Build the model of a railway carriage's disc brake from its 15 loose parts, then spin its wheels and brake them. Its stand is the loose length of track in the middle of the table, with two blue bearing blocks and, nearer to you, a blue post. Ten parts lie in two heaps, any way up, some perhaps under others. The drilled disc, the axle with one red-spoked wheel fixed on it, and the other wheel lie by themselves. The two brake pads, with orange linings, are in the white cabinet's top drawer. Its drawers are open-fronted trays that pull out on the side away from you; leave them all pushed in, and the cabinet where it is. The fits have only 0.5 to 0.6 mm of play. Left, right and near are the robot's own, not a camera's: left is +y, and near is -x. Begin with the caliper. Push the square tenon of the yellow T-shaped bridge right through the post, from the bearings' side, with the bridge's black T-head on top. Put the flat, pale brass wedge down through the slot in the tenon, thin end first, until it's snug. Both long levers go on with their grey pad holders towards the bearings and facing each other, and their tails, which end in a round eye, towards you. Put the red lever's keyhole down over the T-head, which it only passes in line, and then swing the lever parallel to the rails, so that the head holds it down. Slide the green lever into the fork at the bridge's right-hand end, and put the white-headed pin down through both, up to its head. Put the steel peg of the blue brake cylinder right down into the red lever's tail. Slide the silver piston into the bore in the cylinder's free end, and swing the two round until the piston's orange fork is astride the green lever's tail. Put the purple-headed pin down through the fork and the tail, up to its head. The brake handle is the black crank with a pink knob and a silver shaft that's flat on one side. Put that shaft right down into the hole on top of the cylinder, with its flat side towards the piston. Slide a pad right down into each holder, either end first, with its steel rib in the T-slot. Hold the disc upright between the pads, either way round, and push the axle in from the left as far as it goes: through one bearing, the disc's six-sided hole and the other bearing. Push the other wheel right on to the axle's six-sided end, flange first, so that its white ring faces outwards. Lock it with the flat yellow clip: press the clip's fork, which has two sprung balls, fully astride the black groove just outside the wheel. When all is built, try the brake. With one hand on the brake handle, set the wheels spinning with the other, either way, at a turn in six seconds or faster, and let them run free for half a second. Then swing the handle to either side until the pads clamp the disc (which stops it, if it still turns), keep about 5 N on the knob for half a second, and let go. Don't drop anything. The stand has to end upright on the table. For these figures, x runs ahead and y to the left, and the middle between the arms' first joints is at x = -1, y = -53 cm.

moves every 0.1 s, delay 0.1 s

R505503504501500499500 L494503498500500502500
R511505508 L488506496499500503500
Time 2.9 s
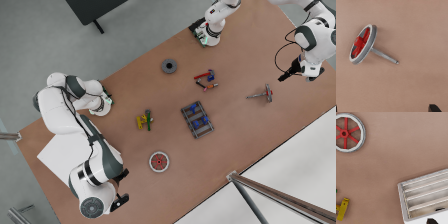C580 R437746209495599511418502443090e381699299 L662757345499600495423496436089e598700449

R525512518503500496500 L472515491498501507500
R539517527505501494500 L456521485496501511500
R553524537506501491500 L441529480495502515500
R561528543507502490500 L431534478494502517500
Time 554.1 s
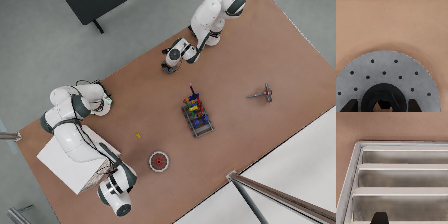C580 R411803207456582536440502420000e386709279 L499858404491597524594500535054e570706433

L501490497
L502485496
L504471492
L505459490
L506449488
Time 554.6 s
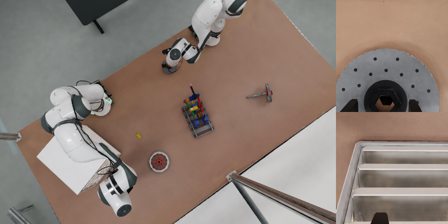C580 R411803207456582536440502420000e386709279 L499854403490597524593500536054e571704438

L506444488
L506451491
L504459493
L502474497
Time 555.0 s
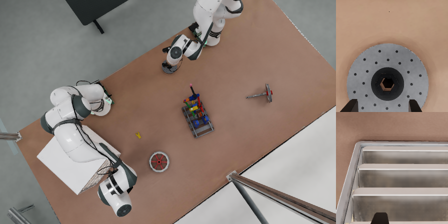C580 R411803207456582536440502420000e386709279 L501840399492597523593499536054e572700448

L500485500
L498492501502501502500
L497495502503501502500
L497495502503501502500
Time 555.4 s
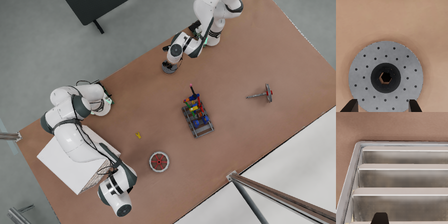C580 R411803207456582536440502420000e386709279 L502837399493597522593499536054e571699453

L496495501502501503500
L496496500502501503500
L497497500
L499498500
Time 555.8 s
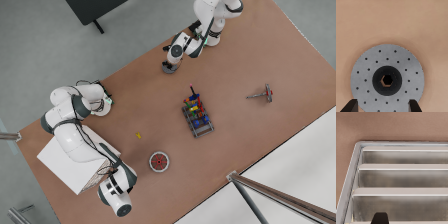C580 R411803207456582536440502420000e386709279 L501836399491597524594500535054e571699453

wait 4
L500504501
L500509502
L499521505
L498533508
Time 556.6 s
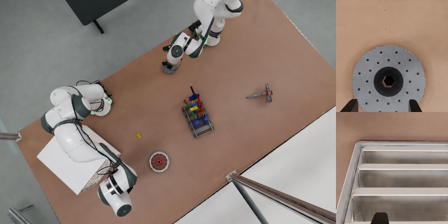C580 R411803207456582536440502420000e386709279 L501837399491596524594500535054e571699451

L496545511
L493553513
L491552514
L490548513
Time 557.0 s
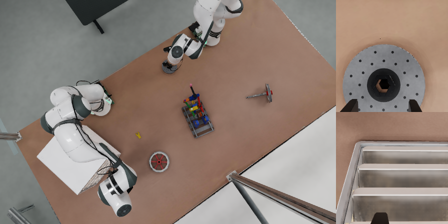C580 R411803207456582536440502420000e386709279 L501848402491597524594500534054e571701444

L491539510
L493532507
L494524505
L495519504
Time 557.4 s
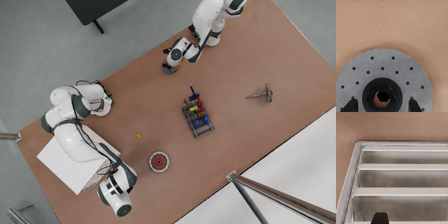C580 R411803207456582536440502420000e386709279 L500854404490596525594500535054e571704437

L495514504
L495512503
L495511503
L495511503
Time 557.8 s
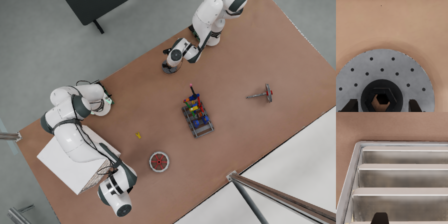C580 R411803207456582536440502420000e386709279 L500855404490596525594500535054e571705435

L496511503
L496511502
L496510503
L497508503
L499505502
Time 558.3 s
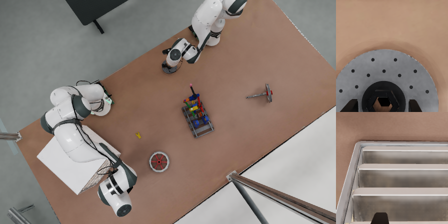C580 R411803207456582536440502420000e386709279 L499857404491597524594500535054e570706433

hold
L500499498
L500497498
L500497498
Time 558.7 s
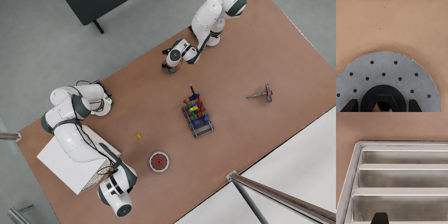C580 R411803207456582536440502420000e386709279 L499858405490596525594500535054e570706432

L500497498
L500497498
L501497499
L501498500
L502498500
L502498500
L502498500
L502498500
L502498500
L502498500
L502498500
L502499501
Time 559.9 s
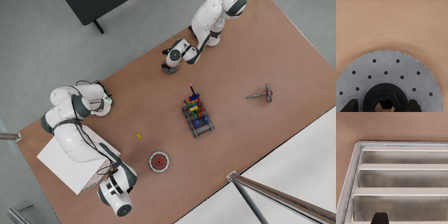C580 R411803207456582536440502420000e386709279 L499858404490596524594501535054e570706432

L501499501
hold
hold
L500500501500500500460
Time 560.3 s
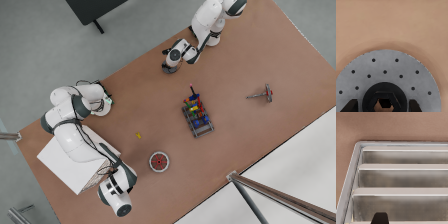C580 R411803207456582536440502420000e386709279 L499858404491597524594500535053e570706432

L500500501500500500460
L501500501500500500460
L501500500500500500465
L501501500500500500465
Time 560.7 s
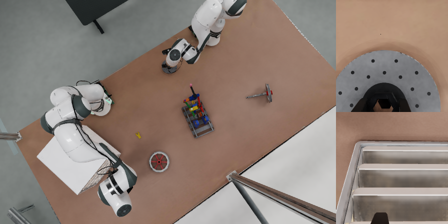C580 R411803207456582536440502420000e386709279 L499858404491597524594500535035e570706432

L500501500500500500465
L500501501
L500501501
L500501501
L500501501
L500501501
L500501501
L500501500
L500501500
L500500500500500500519
L500500500500500500519
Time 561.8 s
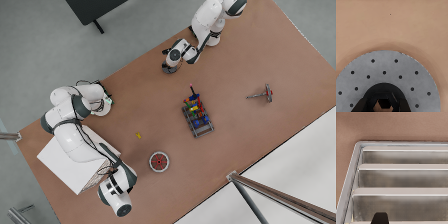C580 R411803207456582536440502420000e386709279 L499858404491597524594500535038e570706432

L500500500500500500519
L500500499500500500512
L500498498
L500496497
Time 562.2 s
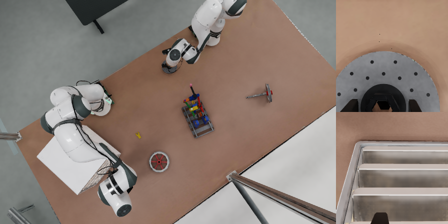C580 R411803207456582536440502420000e386709279 L499858405491596525594500535053e571706433

L501490495
L501484494500499500500
L501478493501491497500
L501473493502483495500
L498472493503468491500
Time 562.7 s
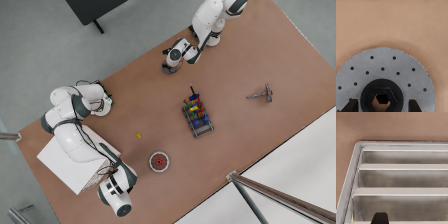C580 R411803207456582536440502420000e386709279 L501855403492597524591497541053e571704436

L495473494504457488500
L493476496504447485500
L491478497505440484500
L490480497504437483500
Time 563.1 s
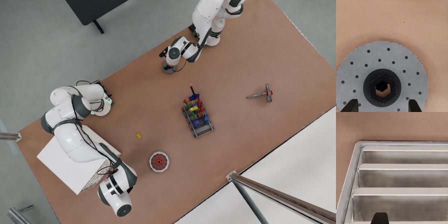C580 R411803207456582536440502420000e386709279 L501849402496597523558483579053e571702441

L491480496504435483500
L491481496504435482500
L492481495503435482500
L492481494502435482500
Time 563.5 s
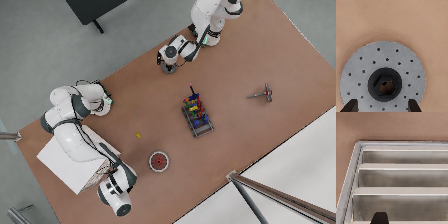C580 R411803207456582536440502420000e386709279 L500845401499597524490476596053e570702444

L493482493501436481500
L494482493501436481500
L494482493500436481500
L494483493500442483500
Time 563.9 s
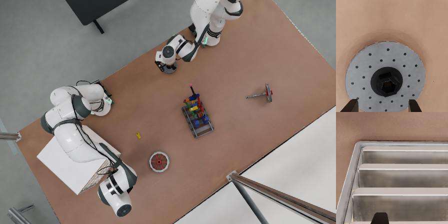C580 R411803207456582536440502420000e386709279 L499840400502597525421486559053e569701445

L495484494499448484500
L496487495499460488500
L496490495500471491500
L496493496500483495500
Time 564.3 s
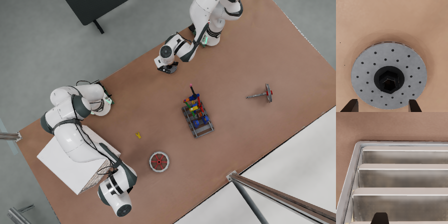C580 R411803207456582536440502420000e386709279 L499837400504597525403498523053e569701446

L497494496501492498500
L497496497501497499500
L496496497
L496496498
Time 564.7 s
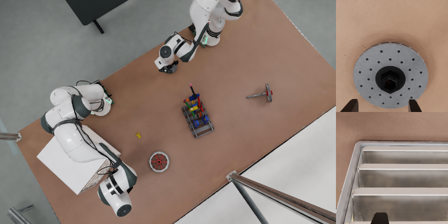C580 R411803207456582536440502420000e386709279 L499837399504597525401500516053e569701446

L495496497
L496497498
L497498499
L498500500
